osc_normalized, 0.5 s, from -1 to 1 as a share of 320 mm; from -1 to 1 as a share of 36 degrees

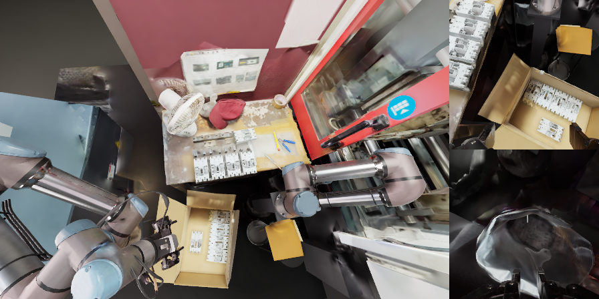R 129 -751 -201, 7 -21 -98, 90 44 -3, 22. L -8 131 292, 6 -35 -93, -98 -18 0, 88. Camera 76 -3 974, 31 -14 -94, -17 -98 8

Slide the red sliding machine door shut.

[-0.240, 0.167, 0.063, 0.415, 0.397, 0.183, 0.50, 0.000, 0.000, 0.000, 0.000, 0.000, 0.000, -1.00]
